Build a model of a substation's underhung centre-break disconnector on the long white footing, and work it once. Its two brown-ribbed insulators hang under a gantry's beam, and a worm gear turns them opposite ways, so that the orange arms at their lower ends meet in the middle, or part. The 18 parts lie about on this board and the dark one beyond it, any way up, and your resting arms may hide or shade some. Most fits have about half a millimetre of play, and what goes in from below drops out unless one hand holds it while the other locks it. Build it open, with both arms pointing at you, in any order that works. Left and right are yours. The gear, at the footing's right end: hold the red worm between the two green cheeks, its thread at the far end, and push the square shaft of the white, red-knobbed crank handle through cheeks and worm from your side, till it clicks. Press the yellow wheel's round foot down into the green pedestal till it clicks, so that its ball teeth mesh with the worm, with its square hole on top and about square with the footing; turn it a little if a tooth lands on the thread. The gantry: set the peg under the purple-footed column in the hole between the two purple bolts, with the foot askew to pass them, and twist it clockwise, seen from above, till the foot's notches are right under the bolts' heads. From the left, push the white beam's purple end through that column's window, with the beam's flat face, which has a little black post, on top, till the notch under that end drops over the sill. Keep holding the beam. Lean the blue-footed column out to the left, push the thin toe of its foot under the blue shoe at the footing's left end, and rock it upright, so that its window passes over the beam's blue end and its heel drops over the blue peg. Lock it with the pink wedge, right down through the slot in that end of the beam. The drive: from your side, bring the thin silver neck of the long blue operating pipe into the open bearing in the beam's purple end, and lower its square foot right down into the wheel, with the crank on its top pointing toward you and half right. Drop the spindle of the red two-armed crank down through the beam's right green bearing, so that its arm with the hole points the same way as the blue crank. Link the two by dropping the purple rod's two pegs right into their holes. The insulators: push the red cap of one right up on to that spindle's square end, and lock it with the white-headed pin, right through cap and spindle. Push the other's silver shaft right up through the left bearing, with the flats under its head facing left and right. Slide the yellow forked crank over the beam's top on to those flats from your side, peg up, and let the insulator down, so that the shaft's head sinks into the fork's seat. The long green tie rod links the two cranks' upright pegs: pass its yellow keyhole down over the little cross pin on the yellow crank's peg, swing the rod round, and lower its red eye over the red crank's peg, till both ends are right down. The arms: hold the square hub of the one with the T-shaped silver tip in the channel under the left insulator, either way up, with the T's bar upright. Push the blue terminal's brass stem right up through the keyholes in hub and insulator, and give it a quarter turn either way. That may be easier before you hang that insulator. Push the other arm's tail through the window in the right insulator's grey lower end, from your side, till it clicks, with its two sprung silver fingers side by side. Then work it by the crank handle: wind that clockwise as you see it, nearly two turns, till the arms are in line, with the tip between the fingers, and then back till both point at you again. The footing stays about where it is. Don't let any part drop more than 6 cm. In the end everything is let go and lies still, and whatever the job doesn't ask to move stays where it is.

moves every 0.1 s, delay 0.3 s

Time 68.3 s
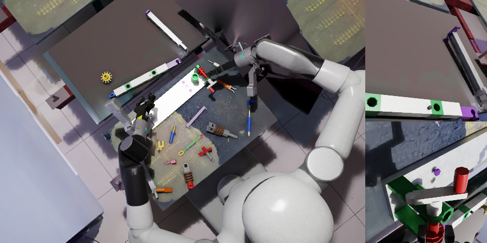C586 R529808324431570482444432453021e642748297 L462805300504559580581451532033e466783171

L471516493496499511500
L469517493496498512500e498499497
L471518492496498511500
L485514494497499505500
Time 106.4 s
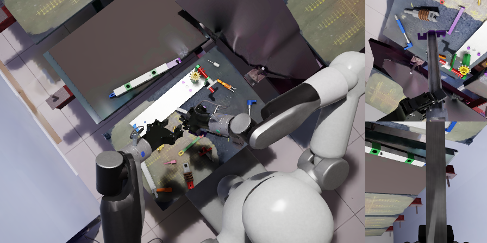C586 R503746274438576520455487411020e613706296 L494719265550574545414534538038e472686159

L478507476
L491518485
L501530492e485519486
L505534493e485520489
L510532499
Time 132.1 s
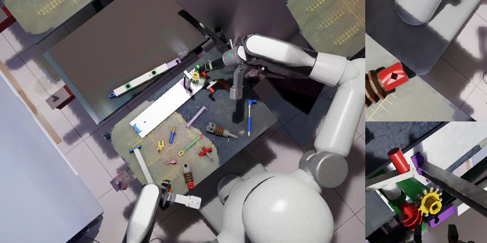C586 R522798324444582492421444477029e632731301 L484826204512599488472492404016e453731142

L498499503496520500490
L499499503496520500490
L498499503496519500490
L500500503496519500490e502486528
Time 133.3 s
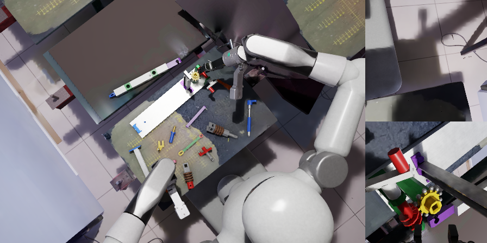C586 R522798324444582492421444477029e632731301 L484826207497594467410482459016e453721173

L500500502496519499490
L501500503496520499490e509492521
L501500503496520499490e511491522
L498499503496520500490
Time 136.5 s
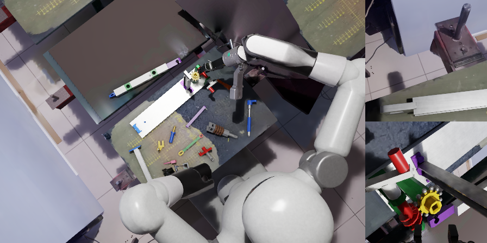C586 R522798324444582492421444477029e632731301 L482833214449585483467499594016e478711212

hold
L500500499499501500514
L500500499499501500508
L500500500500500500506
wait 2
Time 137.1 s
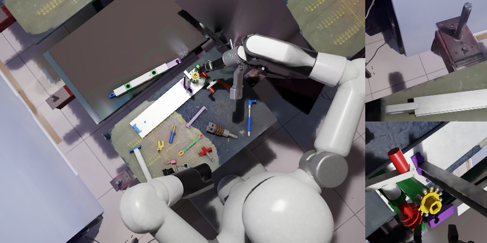C586 R522798324444582492421444477029e632731301 L482833213449584483468500595024e478711212

hold
R504495509494507500521 L503493501
R508489519489513499521 L507487502
R507489523488515499514 L509484504
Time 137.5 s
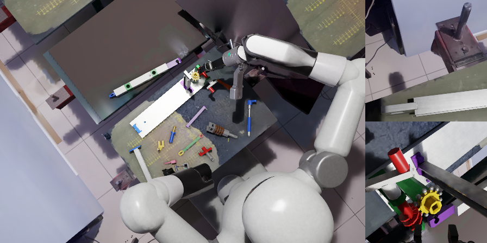C586 R522798324444582492421444477029e632731301 L482833213449584483468500595024e479710212

R502491520488515499500 L510483505
R499494516488514499500 L506490503e512487501
R497496514488514499500 L501496502e510491503
R496500512488514498500 L498498500
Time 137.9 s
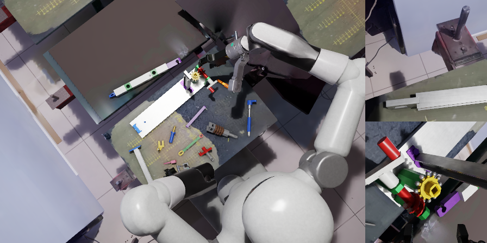C586 R524795331443581488418443504050e630730301 L485828214450585482467500594024e480707211

R494501510488514498500
R492502508487514499500
R491503508487514499500
R489506506488515499500
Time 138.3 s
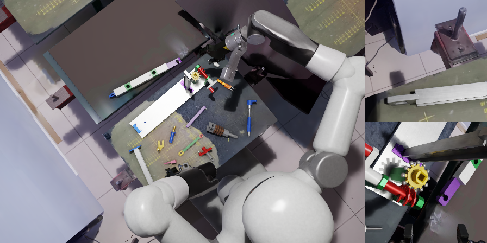C586 R523794336442580486421448531050e626730302 L486827214450585483467500594024e482705211

R487506504488515499500
R486508502487514499500
R485509502487514498500
R483511500487514498500
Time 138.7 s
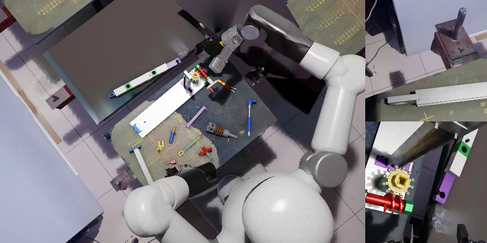C586 R518795339439578484430457557050e621732303 L486827214449584483467500594024e482705211

R480511499487513499500
R479514497487513499500e484515502
R478516496488514499500e484516502
R476517493487514499500
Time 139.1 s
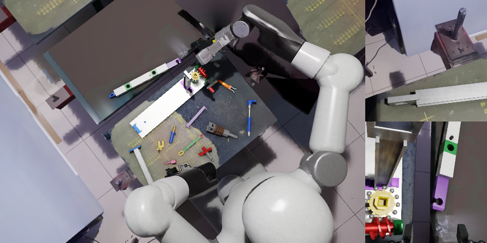C586 R511799339437576482443472577050e616735304 L486827214449584483467500595024e482705211

R477516493489512499500
R483512495493508499500
R487510495494505499500
R487508495495505500500
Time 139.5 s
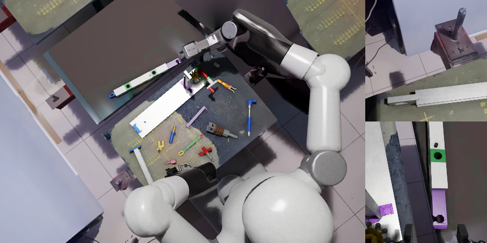C586 R502805338434573482460487591050e609739305 L486827214449584483467500595024e482705211

R488509495496505500500
R491507496497503500500
R493505496497502500500
R494504497498503500500
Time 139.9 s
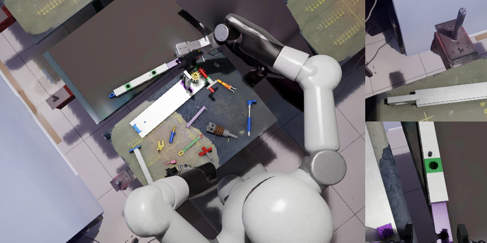C586 R497808336433572482467494594050e605742305 L486827214449584483467500595024e482705211

R494504498498503499500
R494504497497502499500
R494504497498502500500
R497503498
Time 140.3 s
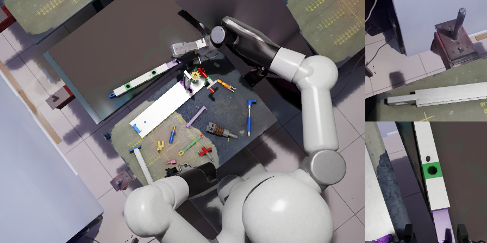C586 R494810335433572482471497596050e603744305 L486827214449584483467500595024e482705211

R499501498
hold
hold
hold
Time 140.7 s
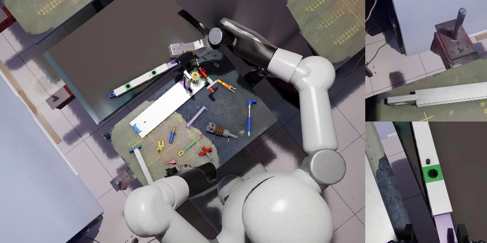C586 R493811334433572482473499596050e601745304 L486827214449584483467500595024e482705211

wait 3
R486506498
R472512496500500499500
R470512492
R473511490
R476511491500500499500
R478510490
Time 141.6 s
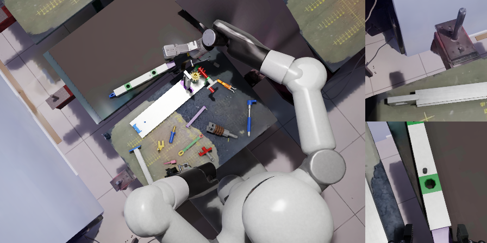C586 R485814333434573482473499596050e594747303 L485827214449584483467500595024e482705211

R482508492
R487509495
R490508497
R492508497
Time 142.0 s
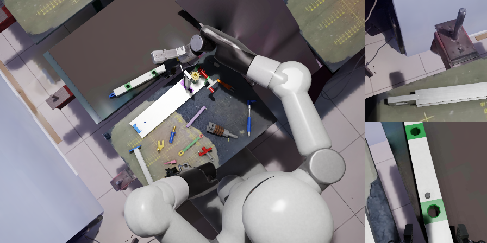C586 R476818330434573482473499596050e584749300 L485827214449584483467500595024e482705211

R495505498
R496505498
R496505499
R495506498
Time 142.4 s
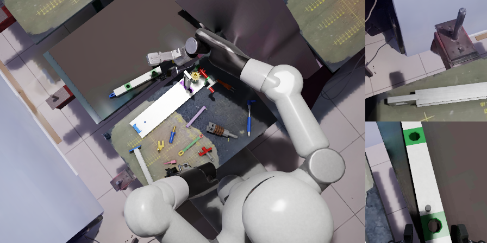C586 R473821329434573482473499596050e580751297 L485827214449584483467500595024e482705211

R495506498
R497504499
R499502500
hold
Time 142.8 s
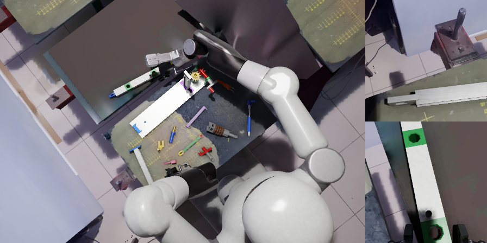C586 R471823328434573482473499596050e577753296 L485827214449584483467500595024e482705211

R501501500500500499460
R501501500500500499460
R500501500500500500463
R500501500500500500473
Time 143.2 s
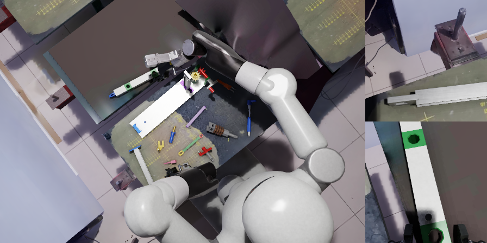C586 R471823328434573482473500596038e576753295 L485827214449584483467500595024e482705211

R500501500501500500473
R501501501501500500473
R501500500
hold
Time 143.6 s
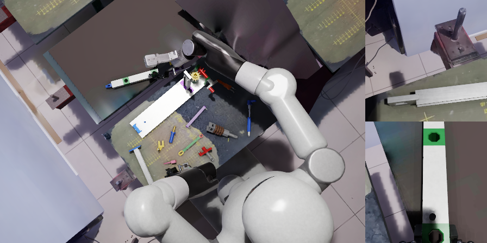C586 R470823328434573482473499596028e576753295 L485827214449584483467500595024e482705211

hold
hold
hold
hold
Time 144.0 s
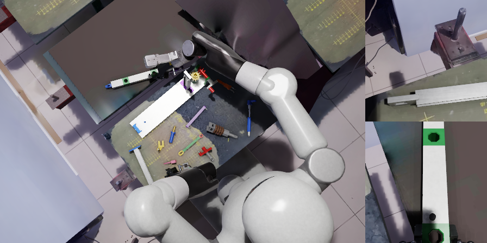C586 R470823328434573482473499596028e577752296 L485827214449584483467500595024e481704210

R501486501 L496495503504493498511
R501471501 L492490506508487497511
R499474503 L493492505506490498507
R497486502 L493493504505490498500
R498496500 L491490505507486497500e493485479
R498496500 L488487508510483496500e492482474
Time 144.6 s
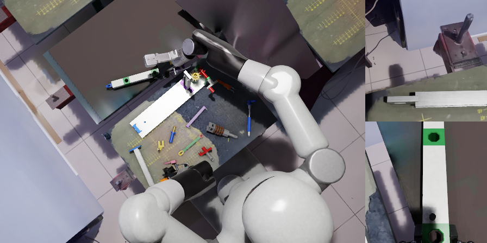C586 R471817328435574483473499596028e578750297 L483824216453587484457494590034e478701205

R498496501 L487486508510483497500
R498496501 L487487508510483497500
R498496501 L488487508510483496500
R498496501 L488487508509483496500
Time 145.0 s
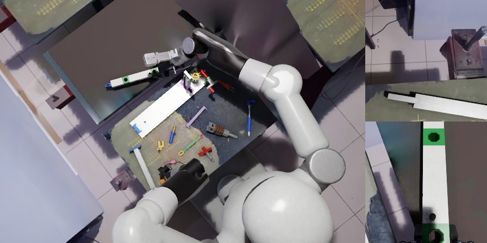C586 R471817328435574482473499596028e579749297 L480820218462591484438488578034e475697197

R497496501 L488487508509483496500
R497496501 L488487508510483496500e483503467
R498497499 L488486508510483496500e481507465
R498497499 L490487508510483496500
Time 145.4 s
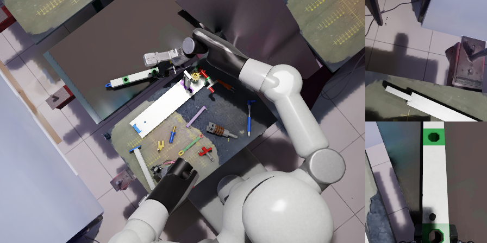C586 R471817328435574483473499596028e579749297 L476815221470595488421483559034e470694185

R498497500 L489487509510483496500
R498497501 L488487508509483496500e487509469
R498497500 L488486508509483496500e485514468
R498497500 L491488508510483495500
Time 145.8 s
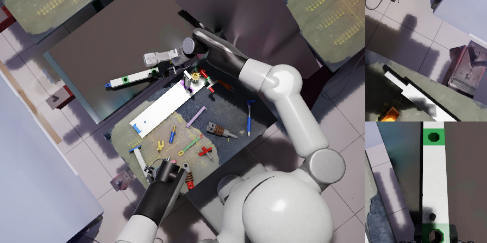C586 R471817328435574482473499596028e579749297 L472810224478597495408481536034e465695172

R498497500 L489487508510483496500
R498497500 L487486508510483497500e492513472
R498497500 L488486508509483497500e490518472
R498497500 L491488507510484495500
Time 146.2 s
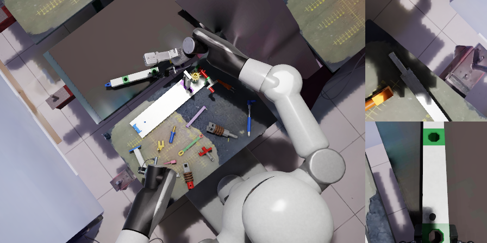C586 R471817328435574483473499596028e579749297 L467805227484599503402484510034e461699161

R498497500 L490488508510484495500
R499498499 L489488507509484496500
L490490506507487497500e494518482
L492492504505490498500e492523483
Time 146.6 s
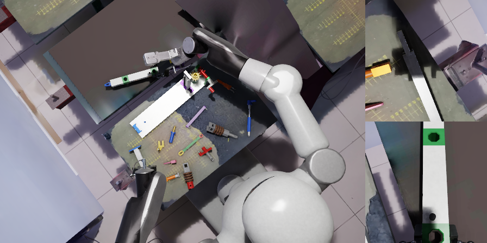C586 R471816328435574483473499596028e579749297 L463800230487598513402489485034e459704152

L498497502503494497500
L498497502503495498500
L496496503504494498500
L495495503504493498500e495519489
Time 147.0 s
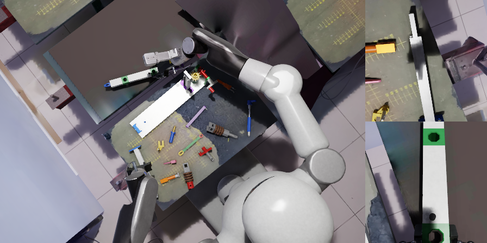C586 R471816328434573482473499596028e579749297 L460796231488597518405494470034e458708146

L495495502504493498500e494522489
L498497503504494497500
L499498502502496498500
hold
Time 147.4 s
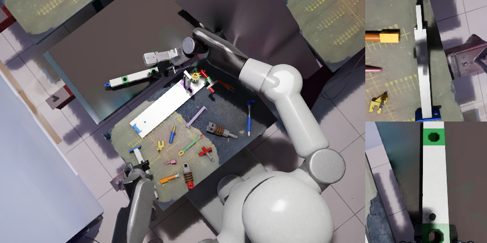C586 R471816328434573482473499596028e579749297 L458794232488597523408497461034e457712143

Le499505499
Le499505499
hold
hold
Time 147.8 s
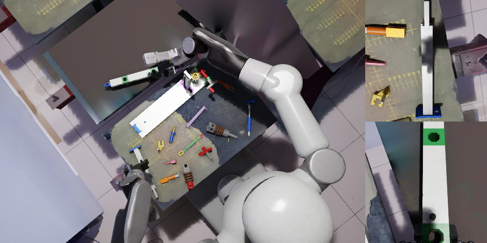C586 R471816328434573482473499596028e579749297 L457794233488596524409499458034e456714141

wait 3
L502514495
L504528491
L507537488
L507537487e496527492
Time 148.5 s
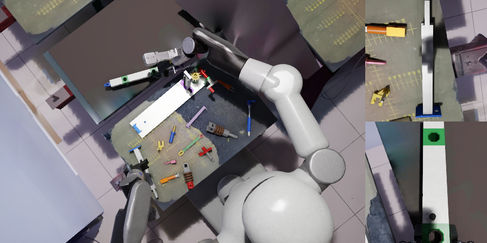C586 R471816328434573482473499596028e579749297 L457795233487596525409499458034e456717141

L508537487e496528492
L508537488
L508536488500501500500
L508535488
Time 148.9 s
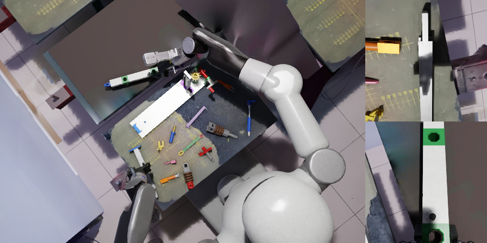C586 R471816328434573482473499596028e579749297 L459809228487596524409499458034e455724138

L508532488
L506523491e499513498
L504519495e499512500
L502517498
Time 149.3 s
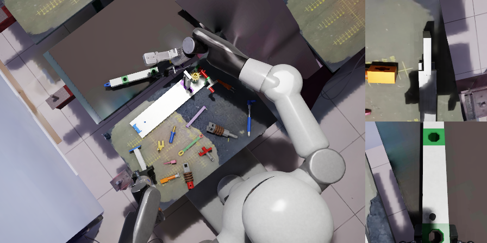C586 R471816328434573482473499596028e579749297 L461823225487596525409498459034e454730137

L501515499
L501512500
L501508500
L501506500
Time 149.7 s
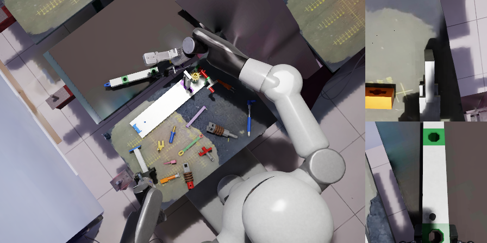C586 R471816328434573482473499596028e579749297 L461829223487596525409499458034e454733137

L500507501
L500508501
L500508502
L500506502
